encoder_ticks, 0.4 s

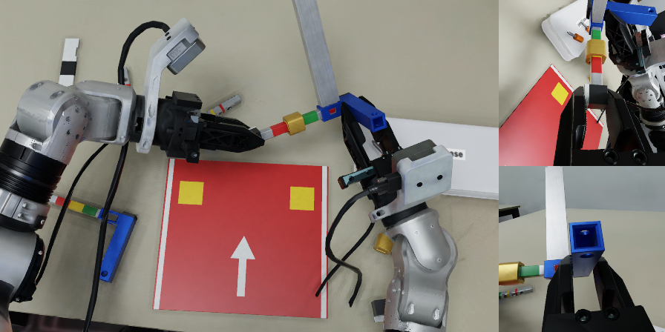R joints -27 -14 -4 15 15 -3 33, 395 -78 128, 81 57 12, 58 -82 0, 16. L joints -55 30 -14 27 -55 63 -45, 342 26 116, 22 -91 -34, -56 -40 72, 19. Camera 99 -29 689, 34 8 -94, 23 -97 0
1736,1888,2003,2221,2215,2015,2425,16,1420,2393,1887,2359,1424,2763,1531,19

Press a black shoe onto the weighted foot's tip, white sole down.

1736,1888,2003,2221,2215,2015,2426,0,1401,2385,1877,2377,1433,2762,1527,0
